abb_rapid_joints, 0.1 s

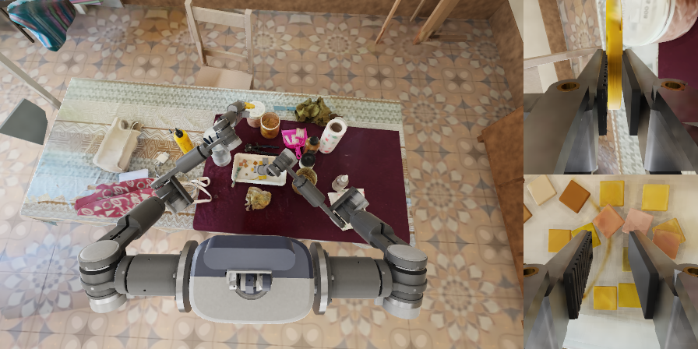R joints -60 95 45 -88 9 92 46, 480 -17 27, 35 14 -93, 5 -99 -13, 26. L joints -129 -98 145 -85 3 81 45, 712 72 221, 69 -17 -71, -69 16 -71, 9. Camera 21 -14 1271, 33 0 -94, 1 -100 1
T_ROB_R: MoveAbsJ [-60.0,94.7,45.2,-88.2,8.7,92.5,45.7], vmax, fine, tool0;
T_ROB_R: g_MoveTo 25.8;
T_ROB_L: MoveAbsJ [-129.5,-98.4,144.7,-84.7,3.0,81.2,44.9], vmax, fine, tool0;
T_ROB_L: g_MoveTo 8.8;

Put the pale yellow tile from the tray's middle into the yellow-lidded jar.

T_ROB_R: MoveAbsJ [-59.4,94.7,44.4,-87.9,9.6,92.8,46.8], vmax, fine, tool0;
T_ROB_R: g_MoveTo 27.8;
T_ROB_L: MoveAbsJ [-129.6,-98.6,144.9,-84.9,3.3,81.0,44.8], vmax, fine, tool0;
T_ROB_L: g_MoveTo 3.8;
